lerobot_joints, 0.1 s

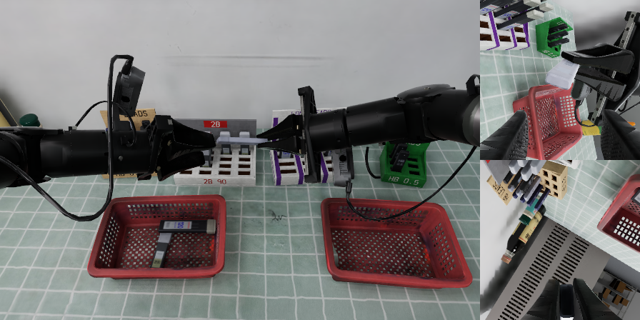R joints 14 107 -71 82 53 31, 394 -13 194, 24 87 -42, -85 -2 -53, 7. L joints -1 96 -52 -92 60 56, 353 88 220, 35 -87 -34, -20 -43 88, 41. Camera 18 26 553, 68 1 -73, 0 -100 -2
{"right_j1.pos": 14.0, "right_j2.pos": 107.4, "right_j3.pos": -71.4, "right_j4.pos": 81.8, "right_j5.pos": 52.7, "right_j6.pos": 31.1, "right_grip.pos": 7, "left_j1.pos": -1.2, "left_j2.pos": 95.8, "left_j3.pos": -52.0, "left_j4.pos": -91.6, "left_j5.pos": 60.2, "left_j6.pos": 55.6, "left_grip.pos": 41}

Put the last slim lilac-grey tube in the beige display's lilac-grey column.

{"right_j1.pos": 15.2, "right_j2.pos": 109.2, "right_j3.pos": -72.8, "right_j4.pos": 86.5, "right_j5.pos": 55.9, "right_j6.pos": 51.5, "right_grip.pos": 0, "left_j1.pos": -0.9, "left_j2.pos": 95.2, "left_j3.pos": -51.2, "left_j4.pos": -92.4, "left_j5.pos": 61.7, "left_j6.pos": 55.9, "left_grip.pos": 40}
